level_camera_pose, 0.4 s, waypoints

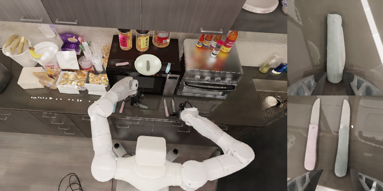R 271 1164 508, -16 88 44, 99 12 11, 37. L -11 1204 607, 24 97 -9, -36 0 -93, 20. Camera 1216, 2 87 50, 100 -2 0
R568791377484588544599512511037 L497801402524597491464500407020

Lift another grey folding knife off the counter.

R565787374468577555595526520019 L497793402525597491464501407000
